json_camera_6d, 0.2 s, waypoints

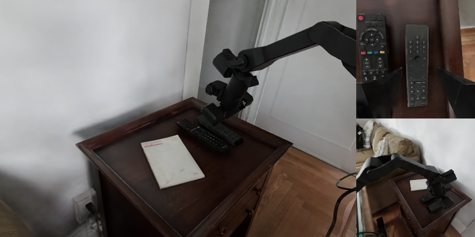R 145 4 776, -19 64 75, 77 -37 51, 59. Camera 442, 7 -86 -51
{"arm": {"position": [0.145, 0.004, 0.776], "rotation": [-0.608, -0.672, 0.424, 0.772, -0.374, 0.513], "gripper": 0.059}}

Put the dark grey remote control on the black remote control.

{"arm": {"position": [0.146, 0.001, 0.772], "rotation": [-0.576, -0.685, 0.446, 0.769, -0.270, 0.579], "gripper": 0.066}}
